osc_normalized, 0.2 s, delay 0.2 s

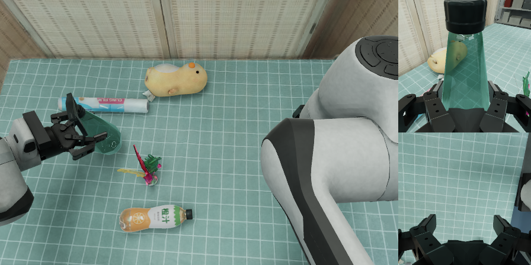R 326 -254 309, -3 -1 -100, -100 0 3, 85. L 470 231 176, 50 -75 -43, -84 -55 0, 62. Camera 163 -50 884, 36 0 -93, -4 -100 -2

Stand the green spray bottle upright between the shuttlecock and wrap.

[0.000, 0.000, 0.000, 0.000, 0.000, 0.000, -1.00, 0.002, 0.000, -0.053, 0.000, 0.000, 0.000, 0.49]
